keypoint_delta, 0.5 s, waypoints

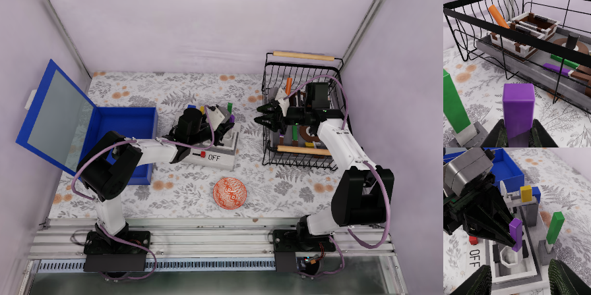R 152 689 517, -85 42 32, 36 1 93, 37. L 58 769 540, 79 27 54, 56 1 -83, 15. Camera 937, 3 87 50, 100 -4 0

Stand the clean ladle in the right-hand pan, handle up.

R500499501499501494502501503 L498525501493497513509497489
